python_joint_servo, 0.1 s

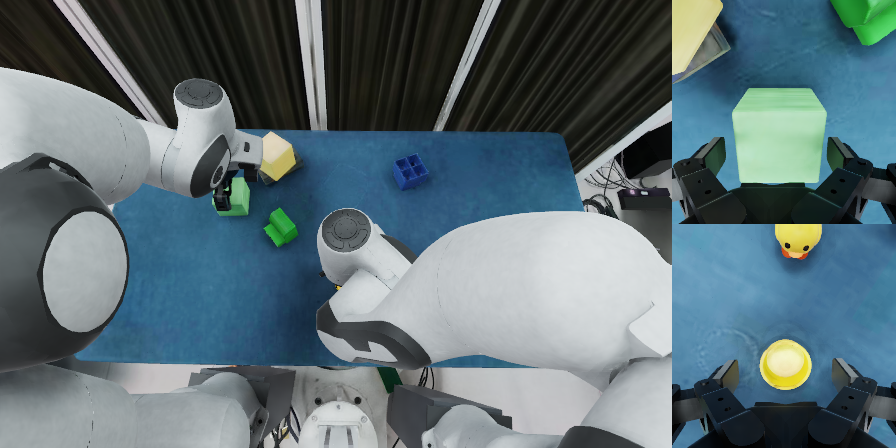R joints 21 10 21 -154 -13 162 62, 289 32 35, -1 -2 -100, -80 -61 2, 79. L joints 8 10 0 -142 19 151 28, 465 331 71, -2 15 -99, -99 -14 0, 85. Camera 121 26 826, 36 5 -93, 12 -99 -1
right.servo_j([0.360, 0.171, 0.371, -2.688, -0.224, 2.825, 1.073])
right.gripper.move(0.079)
left.servo_j([0.148, 0.183, -0.005, -2.483, 0.325, 2.642, 0.494])
left.gripper.move(0.085)

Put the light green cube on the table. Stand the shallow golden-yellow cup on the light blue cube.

right.servo_j([0.374, 0.217, 0.346, -2.678, -0.260, 2.870, 1.099])
right.gripper.move(0.080)
left.servo_j([0.148, 0.226, 0.002, -2.471, 0.345, 2.671, 0.477])
